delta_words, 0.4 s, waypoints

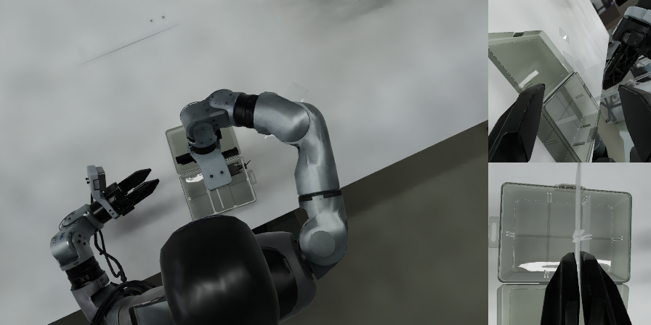R -65 745 54, 8 86 -51, -94 -11 -34, 2. L -196 731 48, 79 15 59, 47 -78 -42, 58. Camera 864, 1 99 11, 100 -1 0

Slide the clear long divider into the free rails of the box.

R right 21 down 11 away 1 tipnear 1 cw 1 tipright 6 close 2 L left 11 up 4 away 19 tipnear 1 cw 4 tipleft 3 open 1
